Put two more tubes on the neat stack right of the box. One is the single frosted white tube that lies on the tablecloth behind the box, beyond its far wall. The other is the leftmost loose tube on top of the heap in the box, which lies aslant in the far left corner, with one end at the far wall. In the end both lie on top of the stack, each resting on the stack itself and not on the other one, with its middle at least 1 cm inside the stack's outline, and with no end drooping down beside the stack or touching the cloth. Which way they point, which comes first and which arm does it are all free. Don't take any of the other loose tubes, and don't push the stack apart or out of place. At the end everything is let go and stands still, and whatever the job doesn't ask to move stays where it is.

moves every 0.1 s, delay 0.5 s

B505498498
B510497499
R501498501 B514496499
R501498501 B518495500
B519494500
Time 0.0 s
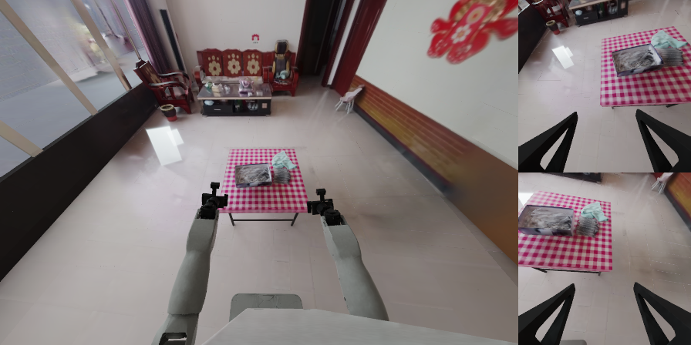C549 R584691361504564577599488505089e580654211 L439683366489560579599515502089e450654215 E500549

B519494500
B519494500
B519494500
B519494500
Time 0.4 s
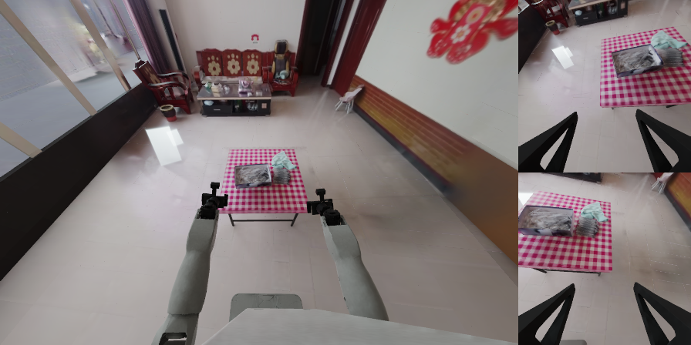C549 R584691361504564577599488505089e580654211 L439683366489560579599515502089e450654215 E500549

B519494500
B519494500
B519494500
B519494500
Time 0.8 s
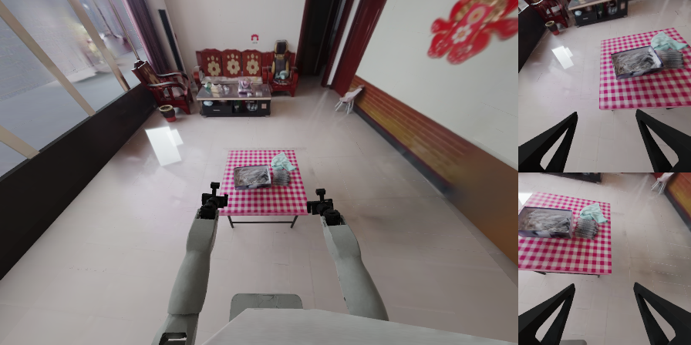C549 R584691361504564577599488505089e580654211 L439683366489560579599515502089e450654215 E500549

B519493500
B519493500
B519493500
B519494500
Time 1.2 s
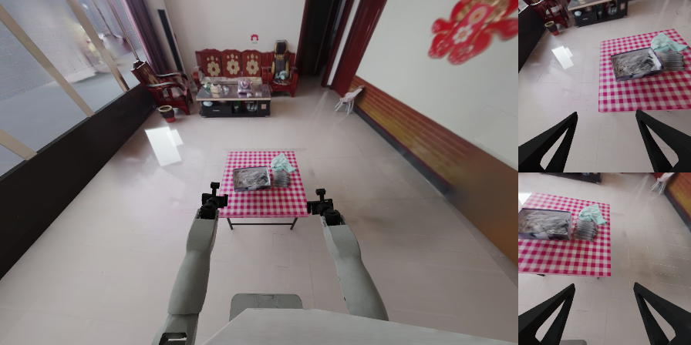C549 R584691361504564577599488505089e580654211 L439683366489560579599515502089e450654215 E500549

B519494500
B519494500
B519494500
B519494500
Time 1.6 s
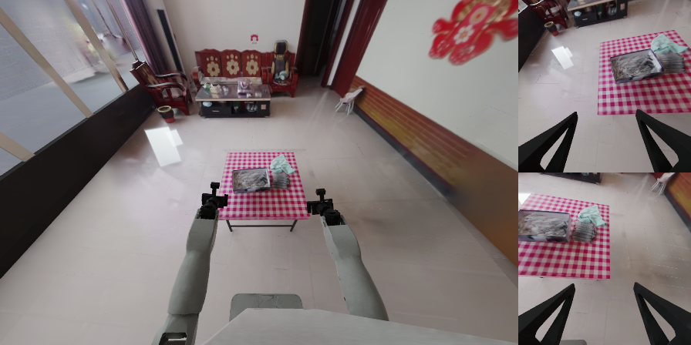C549 R584691361504564577599488505089e579654211 L439683366489560579599515502089e450654215 E500549

B519494500
B519494500
B519494500
B519494500
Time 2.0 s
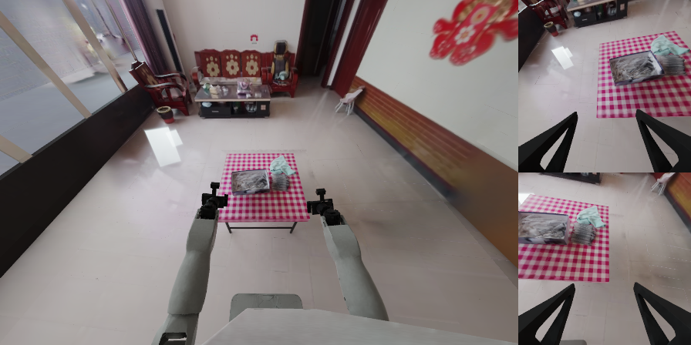C549 R584690361504564577599488505089e580654211 L439683366489560579599515502089e450654215 E500549

B519494500
B519494500
B519493500
B519493500
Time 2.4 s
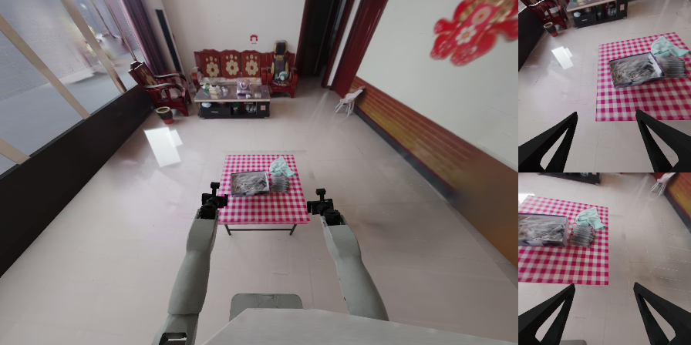C549 R584690361504564577599488505089e580654211 L439683366489560579599515502089e450654215 E500549

B519493500
B519494500
B519494500
B519494500
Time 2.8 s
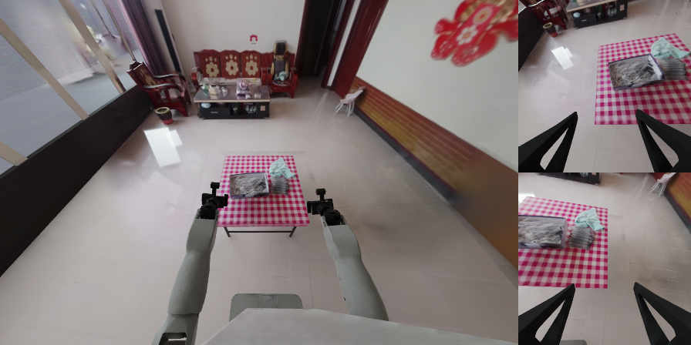C549 R584690361504564577599488505089e580654211 L439683366489560579599515502089e450654215 E500549

B519494500
B519494500
B519494500
B519494500
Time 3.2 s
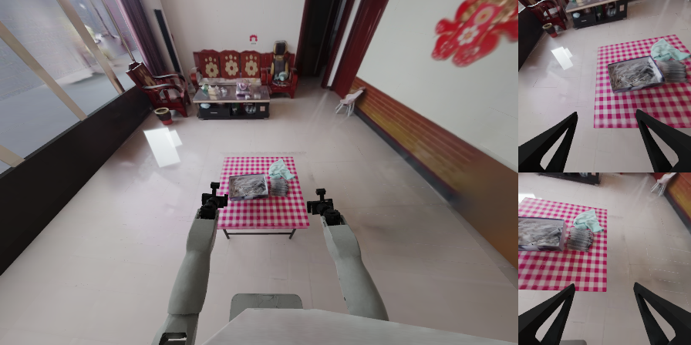C549 R584690361504564577599488505089e580654211 L439683366489560579599515502089e450654215 E500549

B519494500
B519494500
B519494500
B519494500
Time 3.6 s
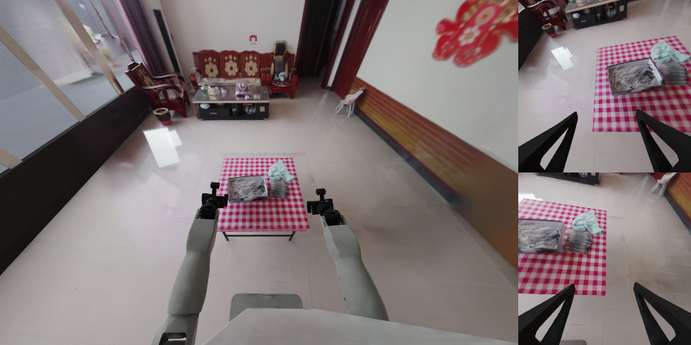C549 R584690361504564577599488505089e580654211 L439683366489560579599515502089e450654215 E500549

B519493500
B519493500
B519493500
B519494500
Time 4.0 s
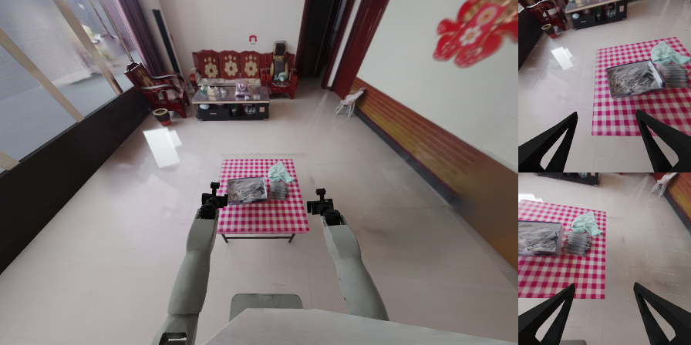C549 R584690361504564577599488505089e580654211 L439683366489560579599515502089e450654215 E500549

B519494500
B519494500
B519494500
B519494500
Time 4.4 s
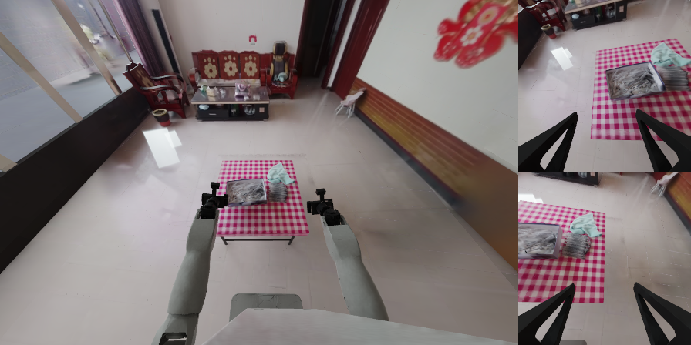C549 R584690361504564577599488505089e580654211 L439683366489560579599515502089e450654215 E500549

B519494500
B519494500
B519494500
B519494500
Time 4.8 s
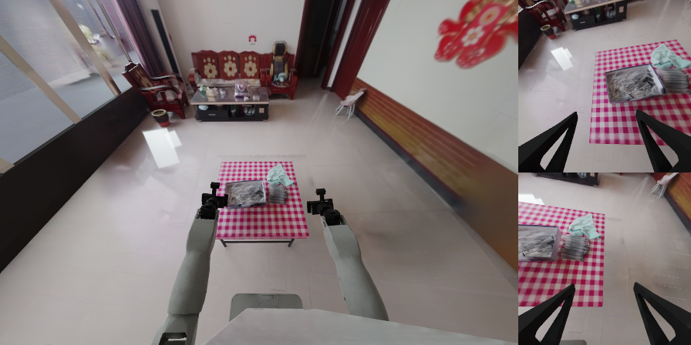C549 R584690361504564577599488505089e580654211 L439683366489560579599515502089e450654215 E500549

B519494500
B519494500
B519493500
B519493500
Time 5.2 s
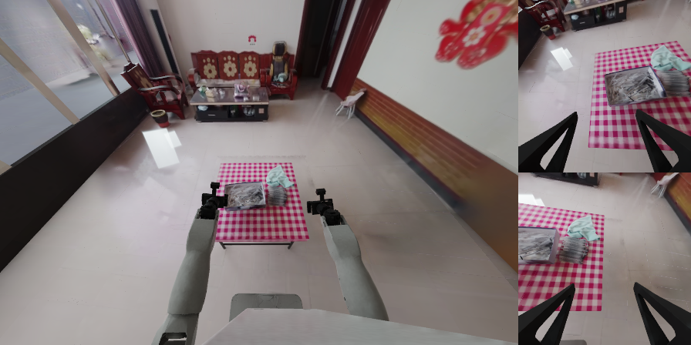C549 R584690361504564577599488505089e580654211 L439683366489560579599515502089e450654215 E500549

B519493500
B519494500
B519494500
B519494500
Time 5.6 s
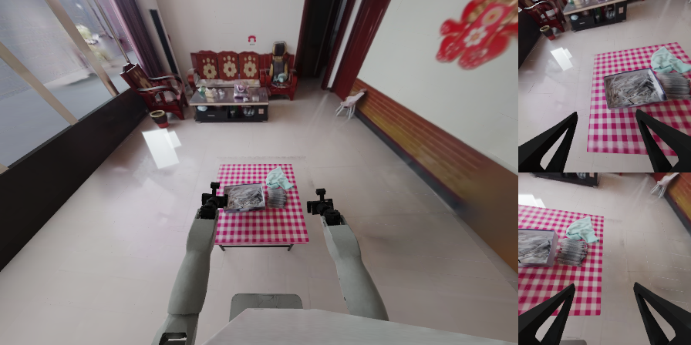C549 R584690361504564577599488505089e580654211 L439683366489560579599515502089e450654215 E500549

B519494500
B519494500
B519494500
B519494500
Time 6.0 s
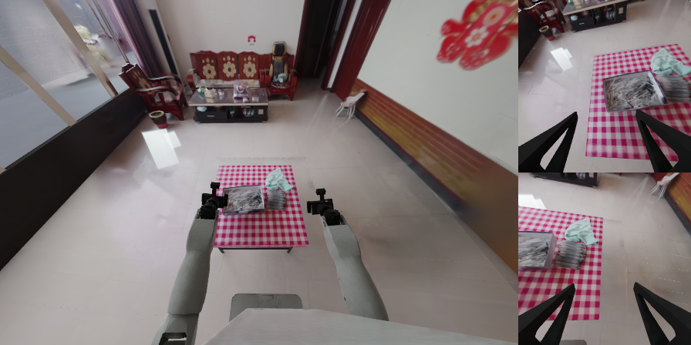C549 R584690361504564577599488505089e580654211 L439683366489560579599515502089e450654215 E500549

B519494500
B519494500
B519494500
B519494500
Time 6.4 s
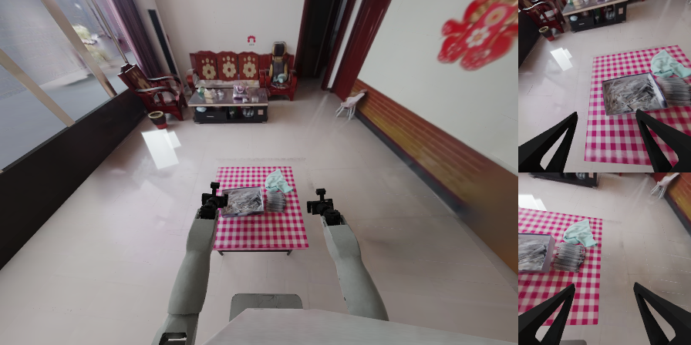C549 R584690361504564577599488505089e580654211 L439683366489560579599515502089e450654215 E500549

B519493500
B519493500
B519493500
B520494500
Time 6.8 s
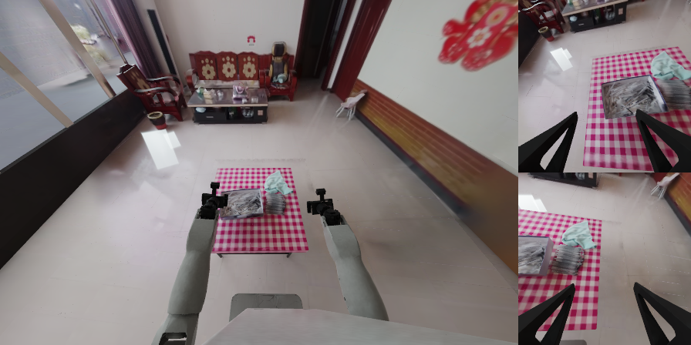C549 R584690361504564577599488505089e580654211 L439683366489560579599515502089e450654215 E500549

B519494500
B519494500
B519494500
B519494500
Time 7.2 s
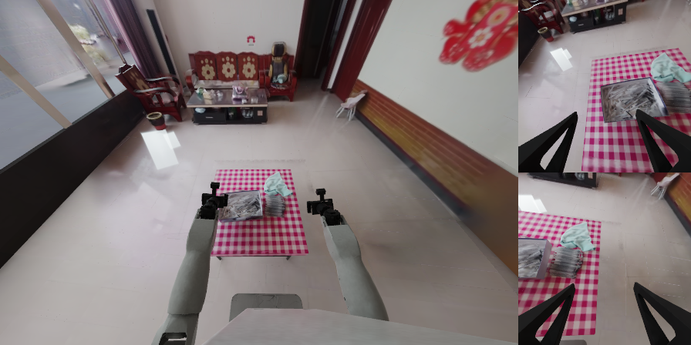C549 R584690361504564577599488505089e579654211 L439683366489560579599515502089e450654215 E500549

B519494500
B519494500
B519494500
B519494500
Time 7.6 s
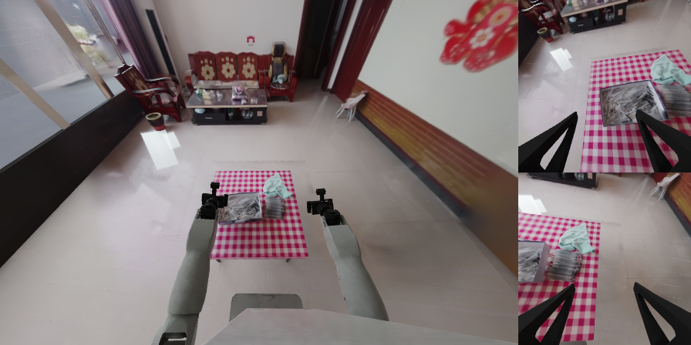C549 R584690361504564577599488505089e580654211 L439683366489560579599515502089e450654215 E500549

B519494500
B519494500
B519494500
B519493500
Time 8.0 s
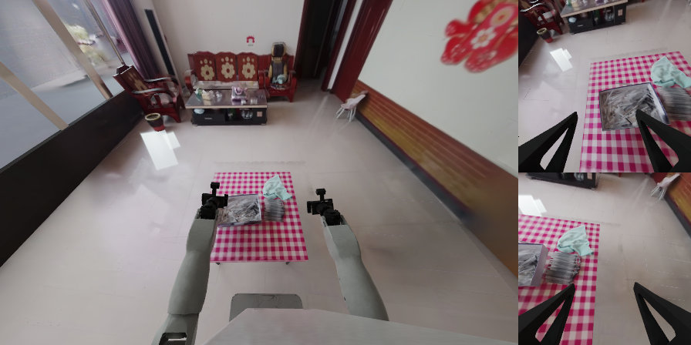C549 R584690361504564577599488505089e580654211 L439683366489560579599515502089e450654215 E500549

B519493500
B519493500
B519494500
B519494500
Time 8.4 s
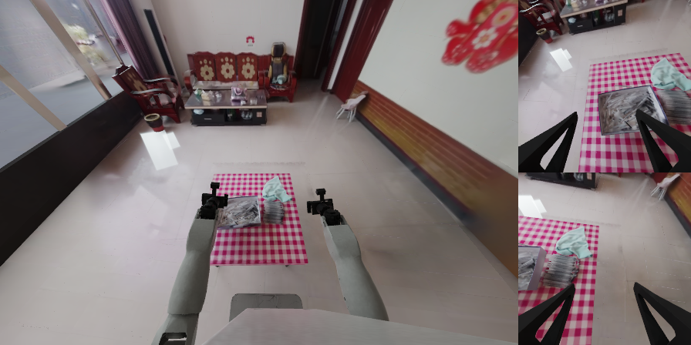C549 R584690361504564577599488505089e580654211 L439683366489560579599515502089e450654215 E500549

B519494500
B519494500
B519494500
B519494500
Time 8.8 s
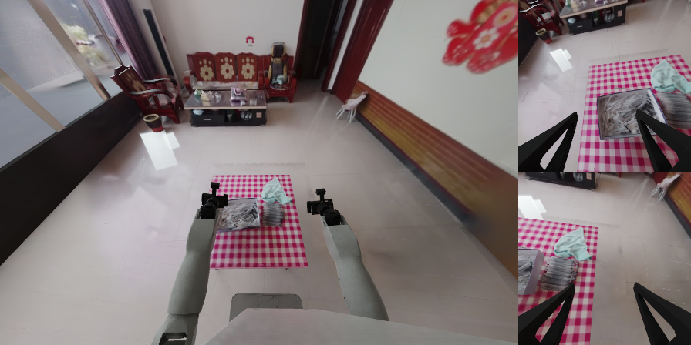C549 R584690361504564577599488505089e580654211 L439683366489560579599515502089e450654215 E500549

B519494500
B519494500
B519494500
B519494500
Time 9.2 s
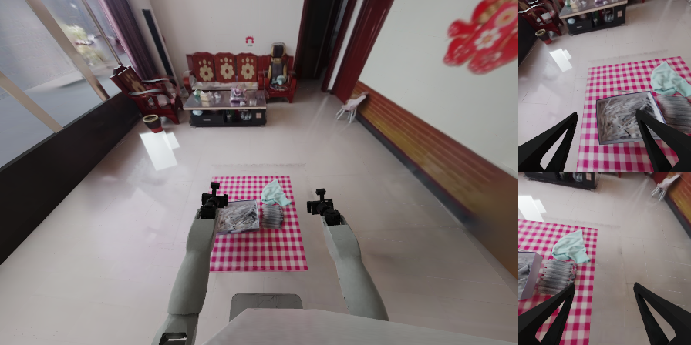C549 R584690361504564577599488505089e580654211 L439683366489560579599515502089e450654215 E500549

B519493500
B519493500
B519493500
B520494500
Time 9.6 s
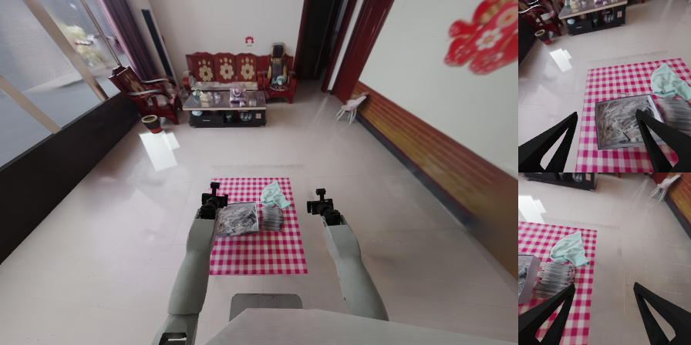C549 R584690361504564577599488505089e580654211 L439683366489560579599515502089e450654215 E500549

B520494500
B519494500
B519494500
B519494500
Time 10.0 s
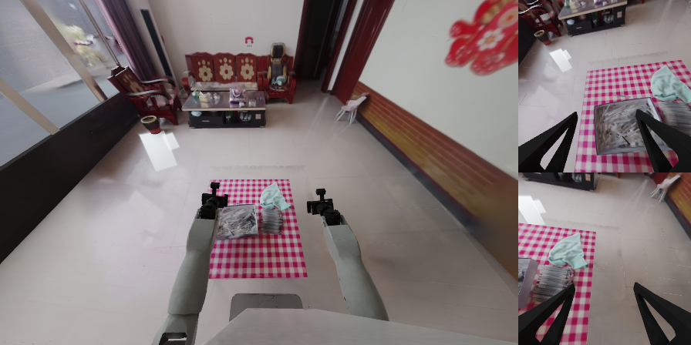C549 R584690361504564577599488505089e579654211 L439683366489560579599515502089e450654215 E500549

B519494500
B519494500
B519494500
B519494500
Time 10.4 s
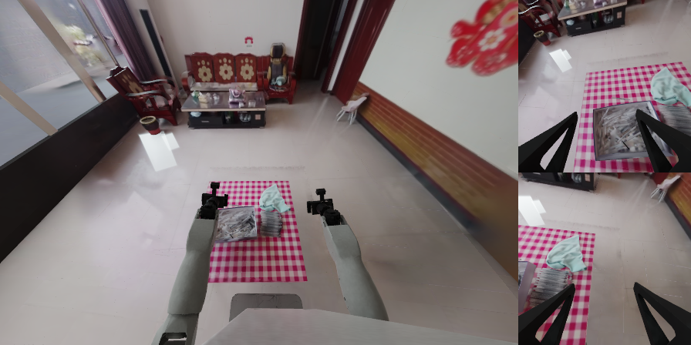C549 R584690361504564577599488505089e580654211 L439683366489560579599515502089e450654215 E500549

B519494500
B519494500
B519493500
B519493500
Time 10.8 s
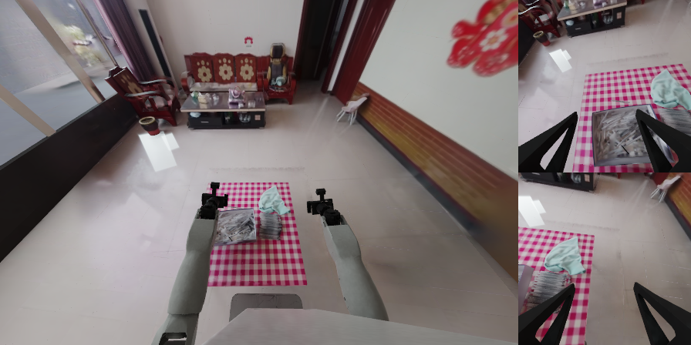C549 R584690361504564577599488505089e580654211 L439683366489560579599515502089e450654215 E500549

B519493500
B519494500
B519494500
B514495500
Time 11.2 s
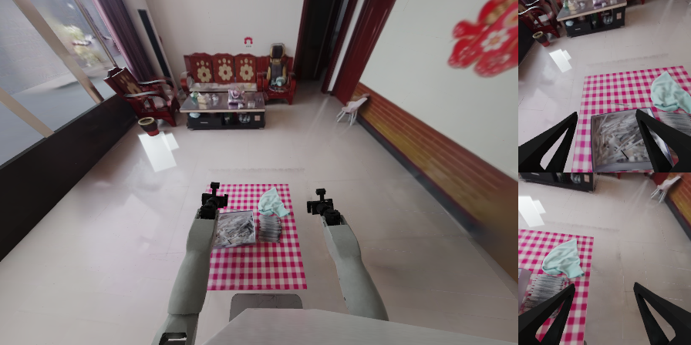C549 R584690361504564577599488505089e580654211 L439683366489560579599515502089e450654215 E500549

B509496500
B505498500
hold
hold
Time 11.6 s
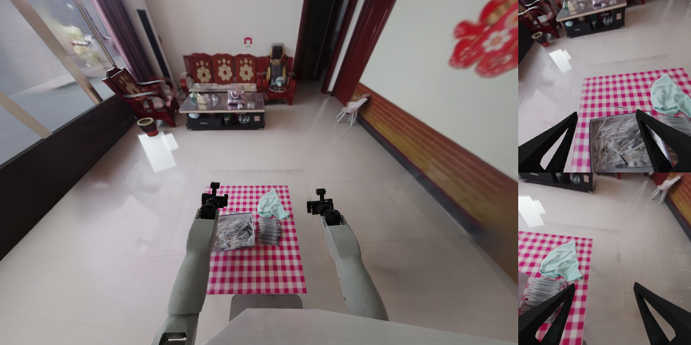C549 R584690361504564577599488505089e579654211 L439683366489560579599515502089e450654214 E500549

hold
hold
R500502499 L501509505497506502500
R500503500 L503518509494512504500
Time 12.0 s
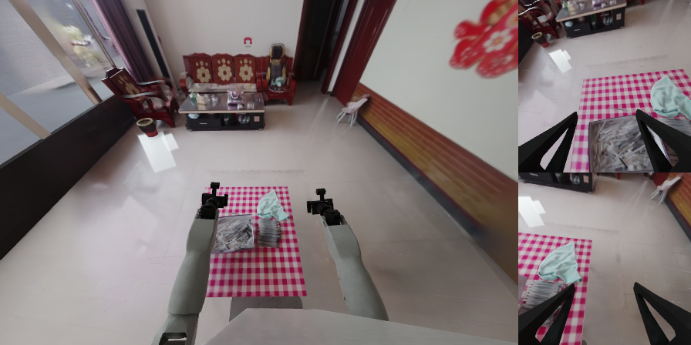C549 R584690361504564577599488505089e580654211 L439683366489560579599515502089e449654215 E500549

R500507500 L498525512492515507495
R500512500 L493522516492515508495
R500516500 L493521518492516508494
R500518500 L494522518492516508500
R500521500 L496522517491516507495
R499523500 L495522518492516507500
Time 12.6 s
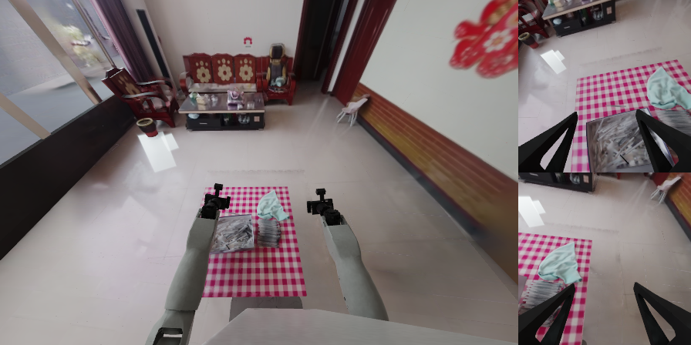C549 R584691361504564577599488505089e580654211 L443690367497565576598517489088e444653217 E500549

R499525500 L494520520493516508495
R499527501 L493521520492516508500
R499528501 L494521520492516507495
R499528501 L495519521493515507500
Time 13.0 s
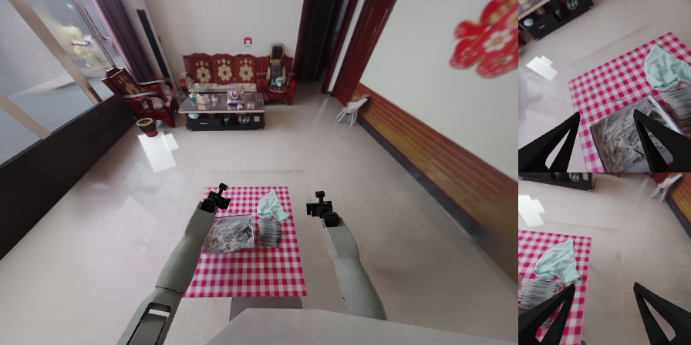C549 R585697361504564577599487505089e579654211 L444701372508574566591522464081e430648229 E500549

R499529501 L495519520492515507495
R498530501 L498520520492516506500
R498529501 L499521521493515505500
R499516501 L500512518496509504500
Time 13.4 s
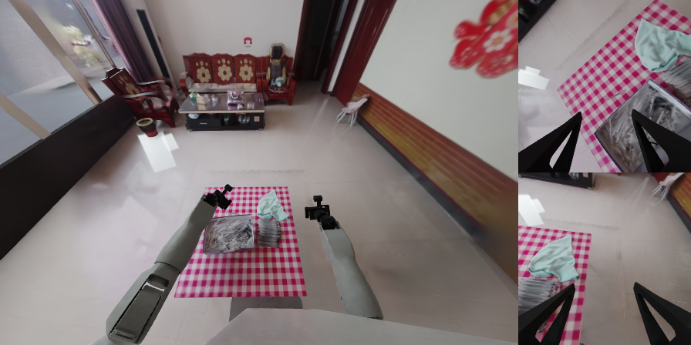C549 R585708360504564576599488505089e579654212 L445713377516583553577523440075e422642243 E500549

R499516502 L506512517496509503500
R499509503 L508509512497508501500
R499506501 L504509504497503502500
R498511500 L506508509498505501494
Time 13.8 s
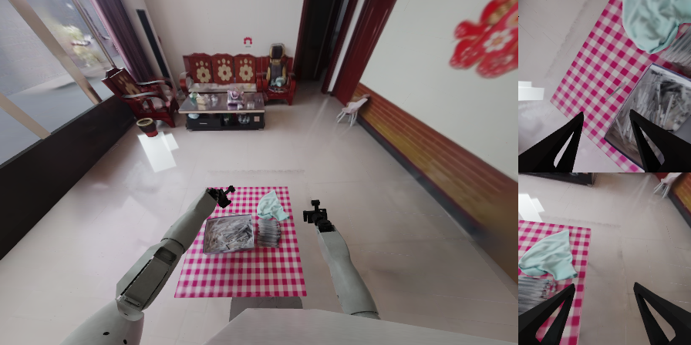C549 R585720360504564576599488505089e578654215 L444724382519590538559521422070e423636260 E500549

R499511500 L503512507496507502494
R498518500 L503514507496506503500
R498511501 L509506514499505501500
R499504502 L509502512498506501500
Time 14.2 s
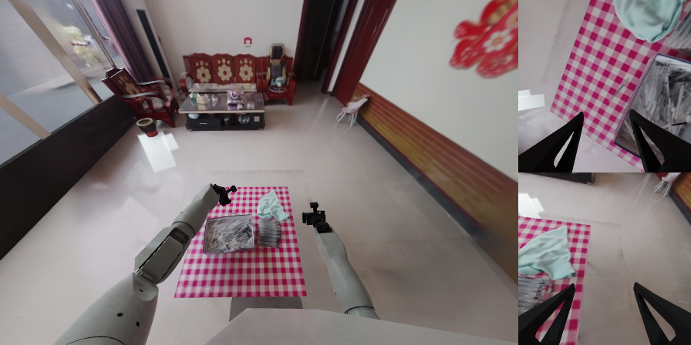C549 R585725360504564576599488505089e577654217 L445729387519593531548519415070e431630273 E500549

R499508501 L510503502494511503500
R499508502 L508507507496509503500
R499506501 L505508513500504501500
R499513501 L499518505499505504500
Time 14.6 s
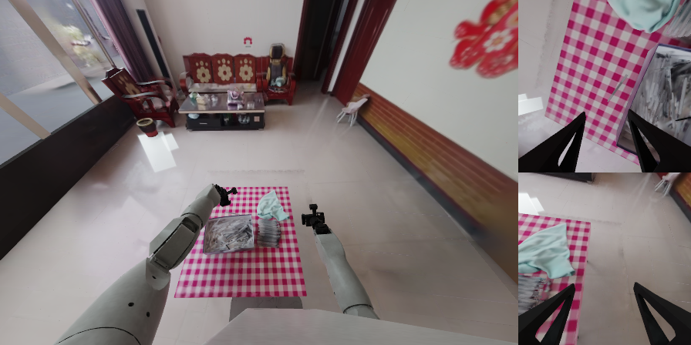C549 R585731360504565576599488505089e577654218 L443736387518595525541516410064e439626282 E500549

R500516498 L503516504497507503500
R501514496 L501514503496504500500
R501515498 L501517504497507502495
R501512500 L500513508498506503495
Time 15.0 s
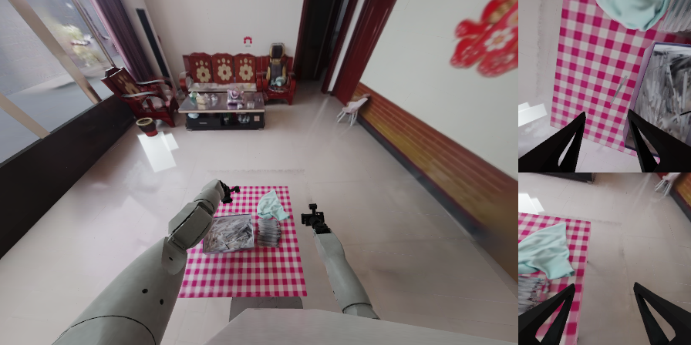C549 R585728361504564577599488505089e577654218 L446733391518597519531513406064e451618292 E500549

R501510499 L500509507497503501500
R501513499 L503514506498506502500
R502513499 L502513506498506502500
R502510498 L502512504497504501500
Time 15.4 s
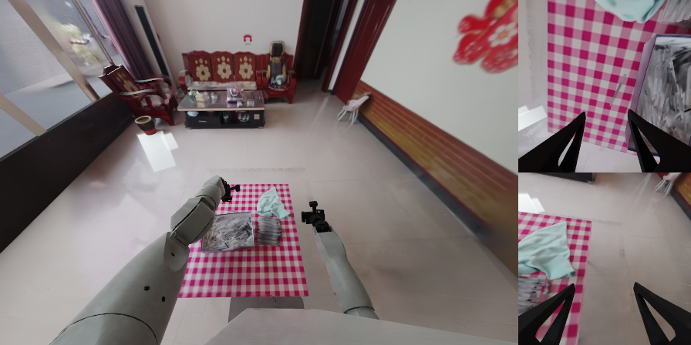C549 R583722361504564577599488505089e577654216 L447730390516598513524509403064e453615295 E500549

R502511499 L503517503498508502500
R502510499 L503514505498507502500
R501509498 L502511505496503501500
R501511498 L503516505498507502500
